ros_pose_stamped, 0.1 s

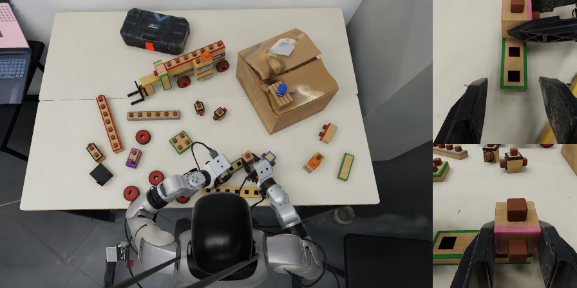R 297 -98 38, 84 49 -25, 50 -86 0, 31. L 258 -23 55, 41 -64 -65, -84 -53 -1, 45. Camera 14 3 1034, 32 0 -95, -2 -100 -1
right_pose: {position: {x: 0.2971, y: -0.0981, z: 0.0379}, orientation: {x: -0.762, y: -0.207, z: -0.592, w: 0.160}}
right_gripper: {position: 0.0310}
left_pose: {position: {x: 0.2577, y: -0.0226, z: 0.0555}, orientation: {x: 0.796, y: -0.440, z: 0.366, w: 0.198}}
left_gripper: {position: 0.0451}

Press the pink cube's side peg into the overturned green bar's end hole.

right_pose: {position: {x: 0.2939, y: -0.0990, z: 0.0226}, orientation: {x: -0.774, y: -0.209, z: -0.576, w: 0.157}}
right_gripper: {position: 0.0000}
left_pose: {position: {x: 0.2576, y: -0.0227, z: 0.0555}, orientation: {x: 0.796, y: -0.440, z: 0.365, w: 0.199}}
left_gripper: {position: 0.0467}
